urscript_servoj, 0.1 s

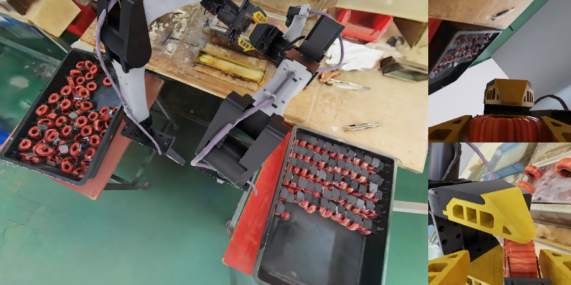R joints -14 81 59 -15 -63 11, 372 -109 247, 57 78 -27, 46 -57 -68, 54. L joints -16 114 99 -48 70 -77, 380 -104 234, -10 -94 -31, 71 -29 64, 50. Camera -77 -168 654, 23 12 -96, 41 -91 -1
servoj([-0.2491, 1.4107, 1.0211, -0.2597, -1.1028, 0.1912]) # right
rq_move(108) # right
servoj([-0.2855, 1.9915, 1.7333, -0.8344, 1.2156, -1.3433]) # left
rq_move(119) # left

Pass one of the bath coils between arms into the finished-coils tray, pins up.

servoj([-0.2429, 1.4347, 1.0135, -0.2549, -1.0836, 0.2164]) # right
rq_move(110) # right
servoj([-0.2855, 1.9915, 1.7333, -0.8358, 1.2157, -1.3433]) # left
rq_move(234) # left
